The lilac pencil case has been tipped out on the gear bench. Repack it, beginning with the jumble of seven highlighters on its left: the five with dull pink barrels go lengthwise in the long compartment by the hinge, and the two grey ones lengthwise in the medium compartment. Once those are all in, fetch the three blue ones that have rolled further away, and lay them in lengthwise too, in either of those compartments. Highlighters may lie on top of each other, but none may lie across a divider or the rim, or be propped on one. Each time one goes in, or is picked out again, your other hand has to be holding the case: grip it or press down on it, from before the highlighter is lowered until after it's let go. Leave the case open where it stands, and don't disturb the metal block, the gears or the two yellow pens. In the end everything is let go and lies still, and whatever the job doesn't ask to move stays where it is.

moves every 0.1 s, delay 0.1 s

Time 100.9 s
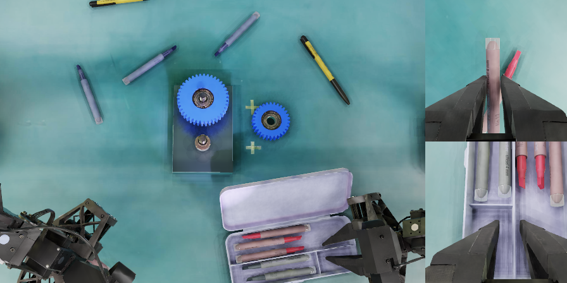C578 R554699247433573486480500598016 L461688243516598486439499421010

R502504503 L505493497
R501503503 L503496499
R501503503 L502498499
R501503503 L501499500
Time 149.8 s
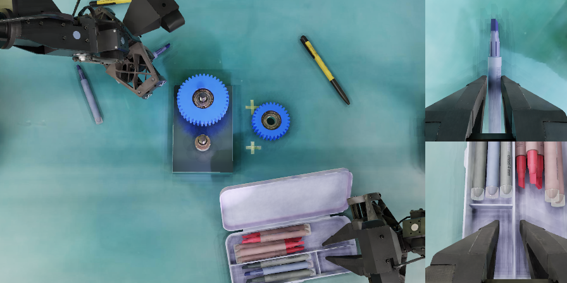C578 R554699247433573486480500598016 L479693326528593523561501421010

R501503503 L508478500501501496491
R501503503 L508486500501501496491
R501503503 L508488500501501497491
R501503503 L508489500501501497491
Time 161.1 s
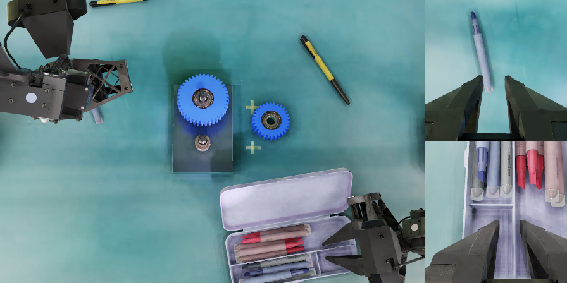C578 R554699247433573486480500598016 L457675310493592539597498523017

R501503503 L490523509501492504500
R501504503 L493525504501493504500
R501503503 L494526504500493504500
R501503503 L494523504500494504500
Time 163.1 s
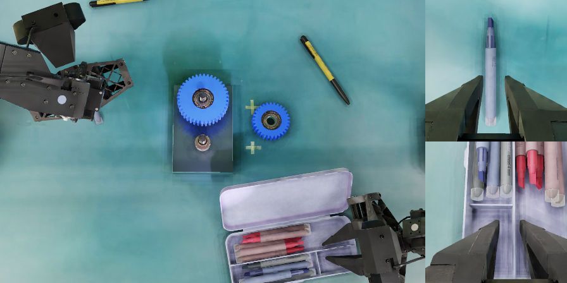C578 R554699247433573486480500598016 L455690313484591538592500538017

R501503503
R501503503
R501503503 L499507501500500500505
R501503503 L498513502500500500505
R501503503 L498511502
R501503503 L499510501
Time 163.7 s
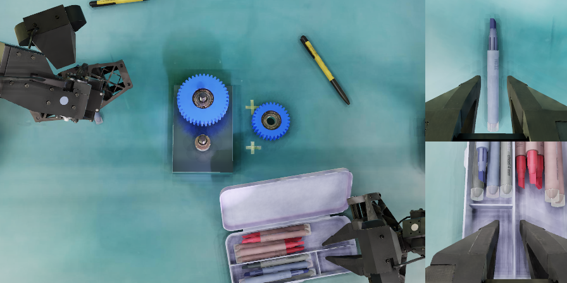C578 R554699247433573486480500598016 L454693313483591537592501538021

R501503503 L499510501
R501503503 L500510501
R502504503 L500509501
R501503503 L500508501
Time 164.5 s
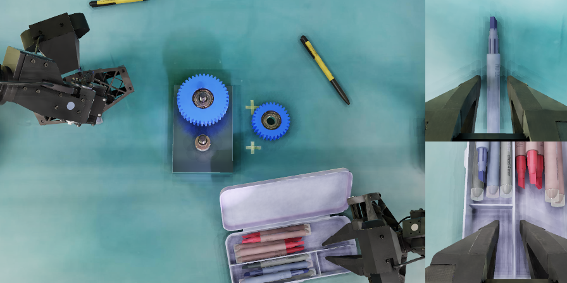C578 R554699247433573486480500598016 L454699313483591538592501538021

R501504503
R502503503
R501503503
R501503503
R501504503
R501503503
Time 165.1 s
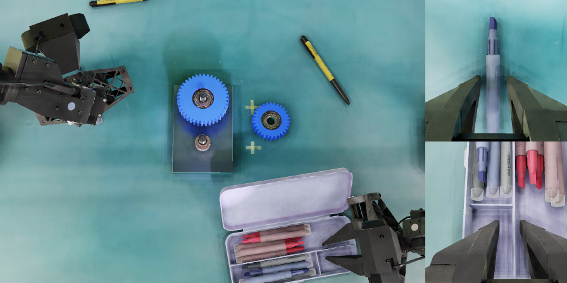C578 R554699247433573486480500598016 L454699314483591538592501538021

R501503503
R501503503 L499500500500500500479
R501503503 L500500500500500500479
R501503503 L500499499500501500491
R502504503 L500498500500500500491
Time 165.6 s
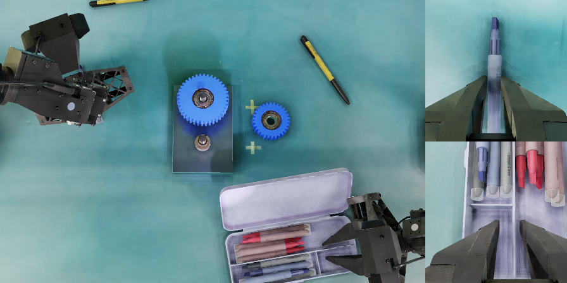C578 R554699247433573486480500598016 L454699314484591538592501538010

R501504503 L500499499500500500491
R501503503 L500486499
R502504503 L499473499
R501504503 L501463499
R501503503 L505460499
R501503503 L506472499
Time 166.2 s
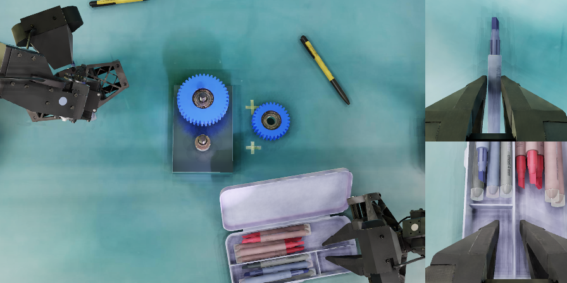C578 R554699247433573486480500598016 L452691314481591538592503539010

R501503503 L506484499
R501503503 L506491499
R501504503 L507493499
R501503503 L506493499
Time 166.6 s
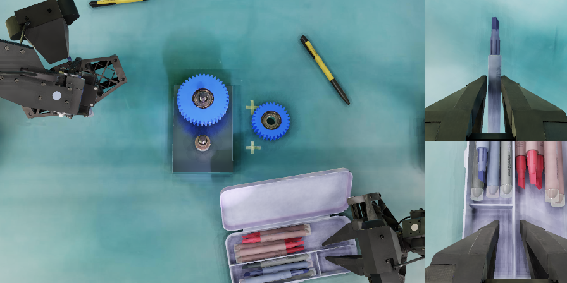C578 R554699247433573486480500598016 L452688314481591538592503539010

R501503503 L506493499
R501504503 L504495499
R501503503 L503497499
R501503503 L502498499
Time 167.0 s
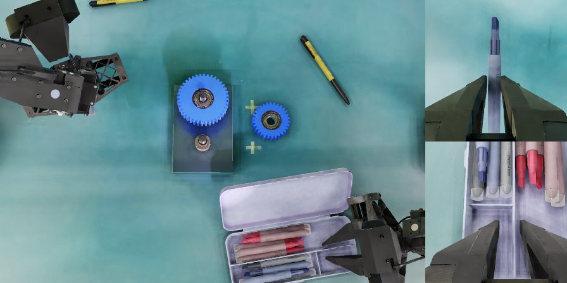C578 R554699247433573486480500598016 L453687314483591538592501539010

R501504503
R501503503
R501503503
R501503503
R501503503 L502485498500506500491
R501503503 L505470496500512500491
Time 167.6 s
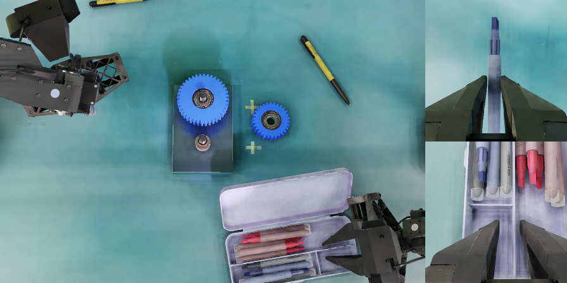C578 R554699247433573486480500598016 L453685314484591538593501537010

R501503503 L516462485500517500491
R501504503 L526463476500519500491
R501503503 L531476470500518500491
R501503503 L531487470500517499491
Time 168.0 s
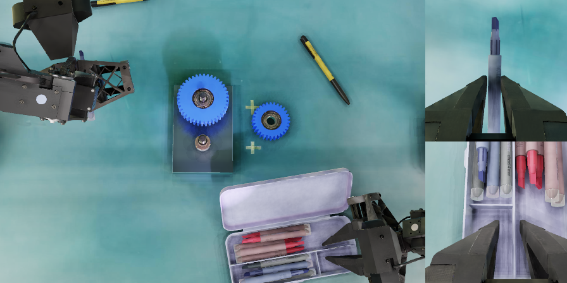C578 R554699247433573486480500598016 L461673307493591541599501515010

R501504504 L529496473500514500491
R501503503 L529500473500514501491
R501503503 L531501473500514501491
R501503503 L529501474500514501491
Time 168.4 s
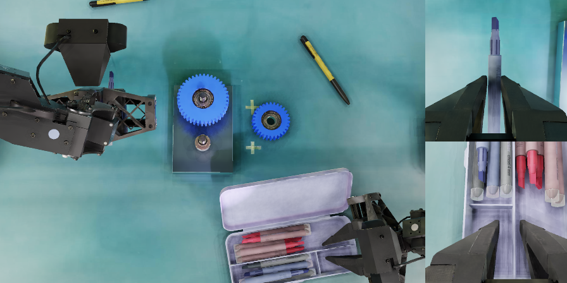C578 R554699247433573486480500598016 L472671297500591541600501497010

R501503503 L530501473500514500491
R501503503 L530501473501514500491
R501503503 L530501473501514500491
R501503503 L531501472500515500491
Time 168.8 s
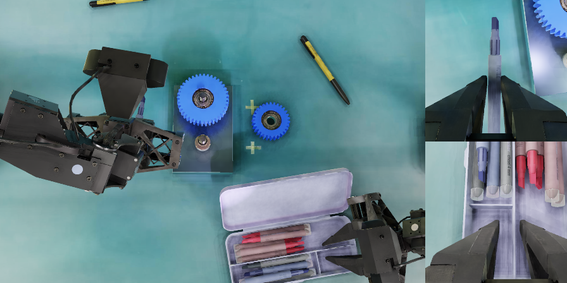C578 R554699247433573486480500598016 L482671287507591540598501479010

R501503503 L532500472500515499491
R501503503 L530500474500513499491
R501503503 L531500473500514499491
R501503503 L532500472500515500491
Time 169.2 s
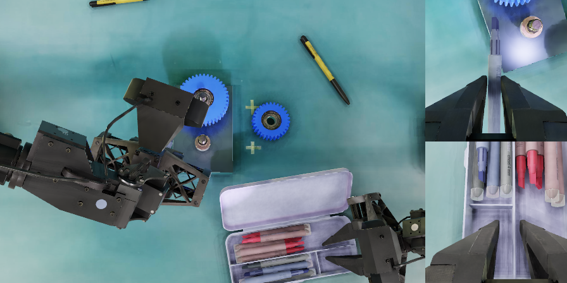C578 R554699247433573486480500598016 L492671278514592538593502462010

R501503503 L529500474500514499491
R501503503 L529499474500514499491
R501503503 L530499472500516499491
R501503503 L526499477500513499491
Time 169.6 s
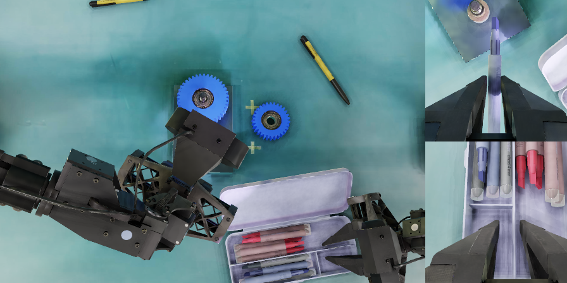C578 R554699247433573486480500598016 L502671269520592535584502445010

R501503503 L526499476500514499491
R501503503 L529498473500517499491
R501503503 L523498478499513499491
R501504503 L523497478499514499491
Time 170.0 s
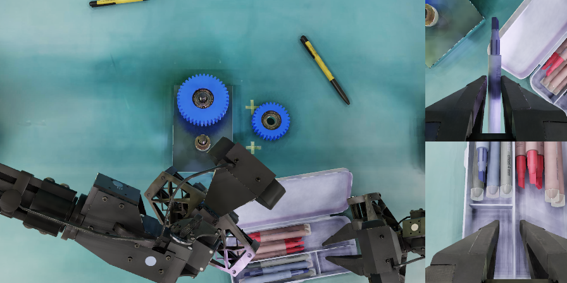C578 R554699247433573486480500598016 L510672261526592530572503431010

R501503503 L528496476499517498491
R501503503 L530498474499520498491
R501503503 L530496471499521498491
R501503503 L528496473499521498491
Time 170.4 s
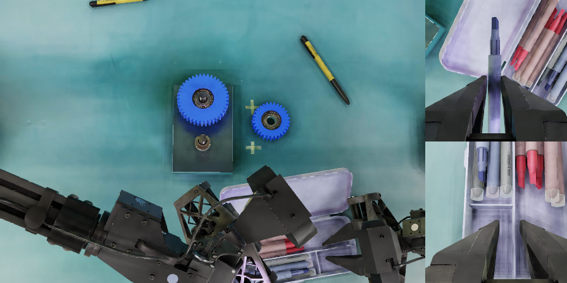C578 R554699247433573486480500598016 L519672253531592523554503416010

R501503503 L527496474498520498491
R501503503 L527500474498520498491
R501503503 L527506473498520498491
R501503503 L523518478498517498491
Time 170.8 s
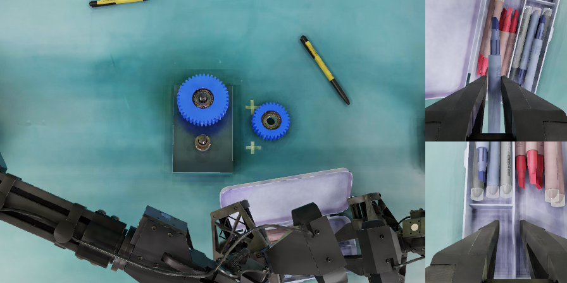C578 R554699247433573486480500598016 L528674245535593514530503405010

R501503503 L517526483498513498491
R501504503 L513526487498509498491
R501503503 L509514493499505497491
R501503503 L506511496499502497491
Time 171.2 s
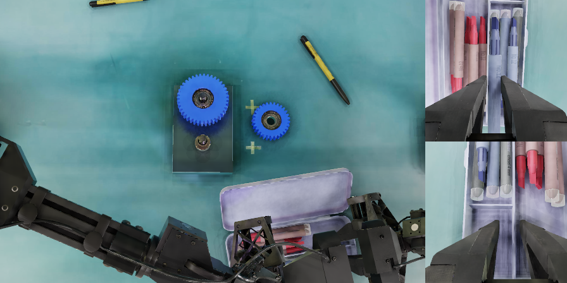C578 R554699247433573486480500598016 L532684240536593508518502402010

R501503503 L504511498499501497491
R501504504 L501516499
R501503503 L500514499
R501503503 L500511500
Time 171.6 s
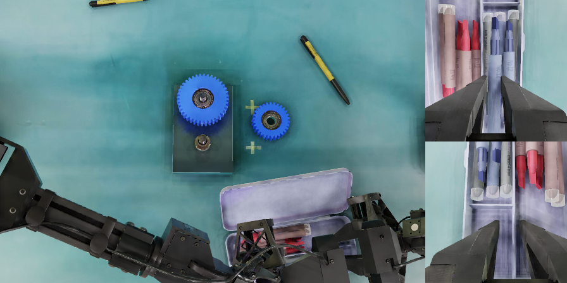C578 R554699247433573486480500598016 L533689240538592507516501401010

R501503503 L501506500
R501503503 L501505500
R501503503 L500506500
R501503503 L500507500
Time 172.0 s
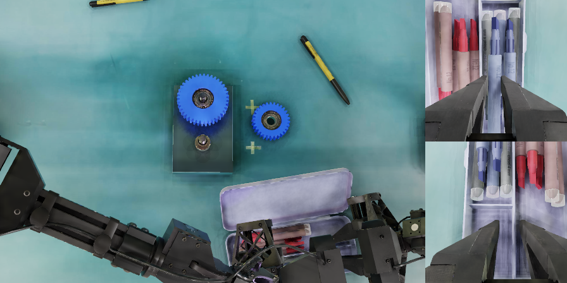C578 R554699247433573486480500598016 L532691240538592507516501401010

R501503503 L500507499
R501503503 L500505499
R501504503 L500502499
R501503503
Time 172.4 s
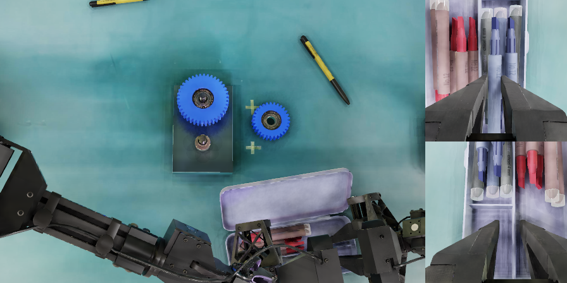C578 R554699247433573486480500598016 L532694240538592507516501401010

R501503503
R501503503
R501503503
R501504503 L501498500
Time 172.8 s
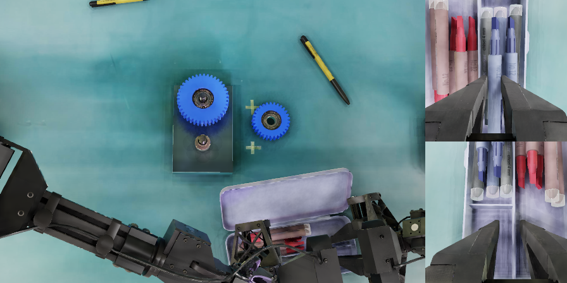C578 R554699247433573486480500598016 L532694240538592507517501401010

R501503503 L500497499
R501504503 L500497500
R501503503 L501497500
R502504503 L501496500
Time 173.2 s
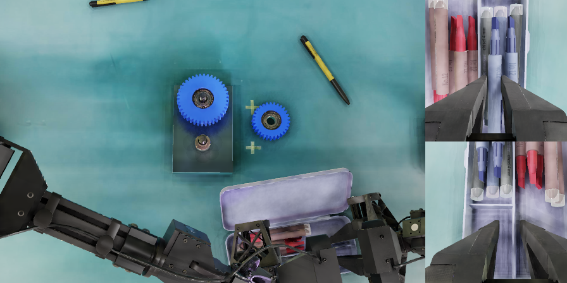C578 R554699247433573486480500598016 L532694240539592507517501401010

R501503503 L501496500
R501503503 L501497500
R501504503 L501497500
R501503503 L500497499
R501503503 L500498500
R501503503 L501497500
R502504503 L501497500
R501503503 L500498500
R501503503 L501497499
R501503503 L500498499
R501504503
R501503503 L500498499
R501503503
R501503503
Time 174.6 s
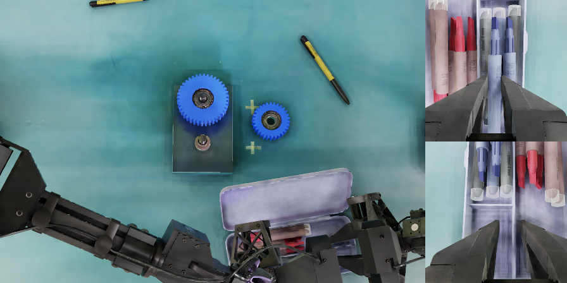C578 R554699247433573486480500598016 L532694239539592507517501401010

R501503503
R501503503 L500501501500500501514
R501503503 L500501501500500501507
R501504503
R501503503
R501503503
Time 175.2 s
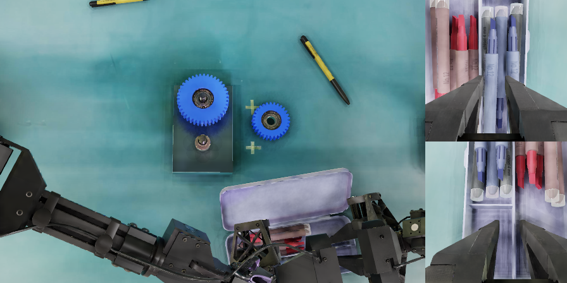C578 R554699247433573486480500598016 L532694240538592507517501402017

R501503503
R501504503
R501503503 L501495500
R502504503 L500491500
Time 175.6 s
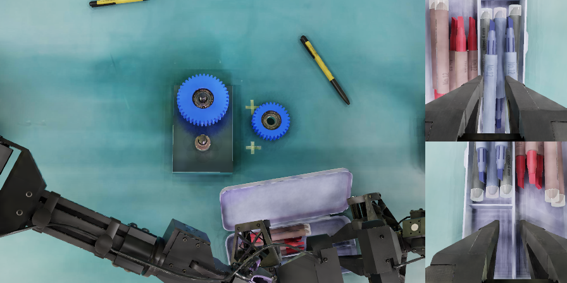C578 R554699247433573486480500598016 L532693239538592507517500401017

R501503503 L499484501
R501503503 L500477500
R501503503 L500468500
R501504503 L498466500
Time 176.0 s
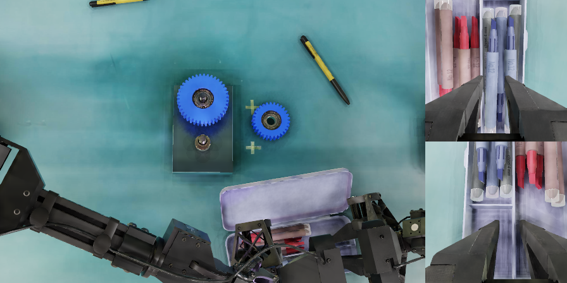C578 R554699247433573486480500598016 L532688240537593508517501401017

R501503503 L495467502
R502503503 L494467502
R501491503 L491469503
R501479503 L488473504
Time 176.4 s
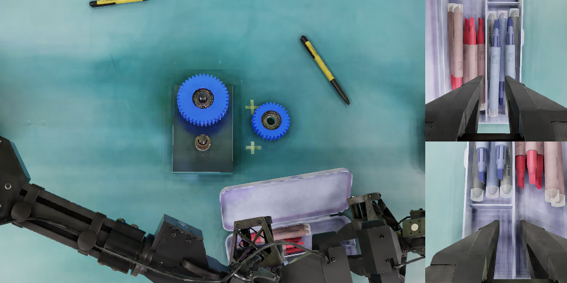C578 R554699247434574487480499598016 L531678240538592507517500401017

R502470503 L487481504
R501468502497503501500 L488488503
R501472501497503501500 L490492502
R500477500497502501500 L491494502
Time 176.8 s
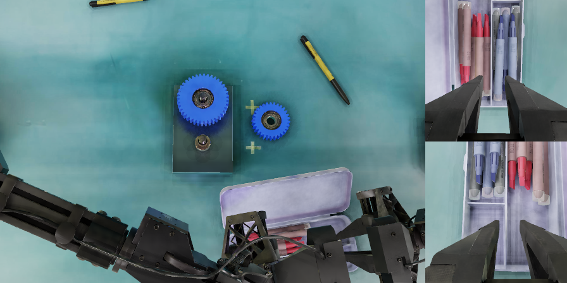C578 R556690249435575488480498598016 L528672241539592507517500402017

R501480499497502501500 L492496502
R502483498 L492497501
R502485498 L493498501
R502487498 L494499502
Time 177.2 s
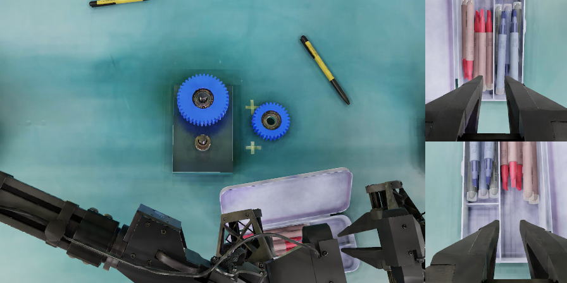C578 R557685250435575489483500598016 L526670242539592507517500402017

R501488497 L494498501
R502489498 L494499501
R503489498 L494499501
R502491497 L495500501
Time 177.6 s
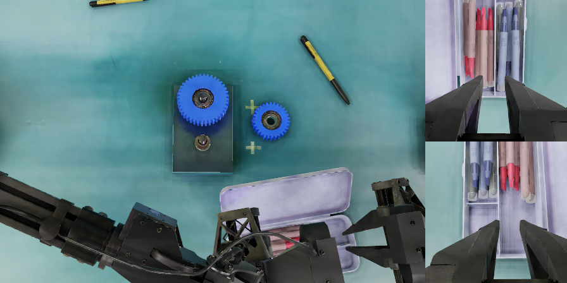C578 R558682251434575488483500599016 L526669242539592507517500401017

R500494498 L495500501
R500496496 L496502500
R500497496 L496501500
R499497497 L496502500
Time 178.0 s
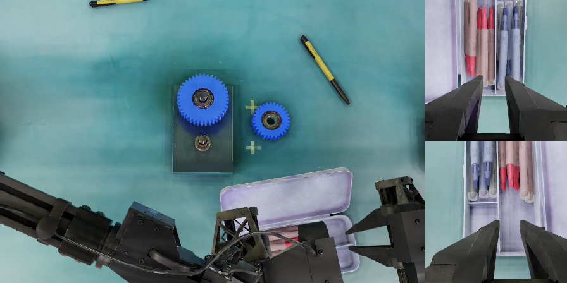C578 R558681251434574488483501599016 L525668242539592507517500401017

R499496496 L496502500
R499496496 L498502500
R499498497
R499498498
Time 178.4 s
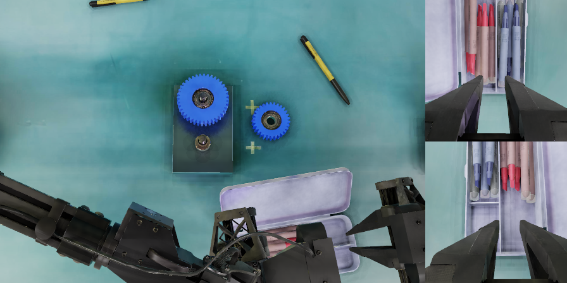C578 R558681251434574488482501598016 L525669242538592507517500401017

R499499498
R499499498
R498498499
hold
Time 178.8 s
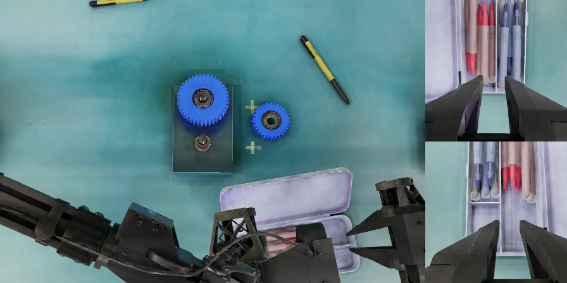C578 R558681250434574487482500598016 L524669242538592507517500401017

hold
hold
hold
hold
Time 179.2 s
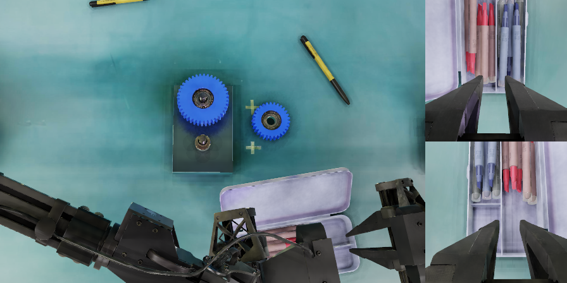C578 R558681250434574487482501598016 L524669242538592507517500401017

hold
hold
hold
hold
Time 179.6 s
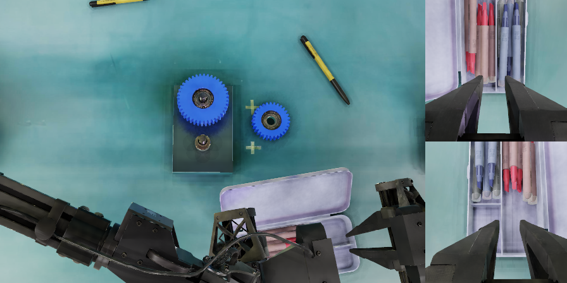C578 R558681250434574487482501598016 L524669242538592507517500401017

done
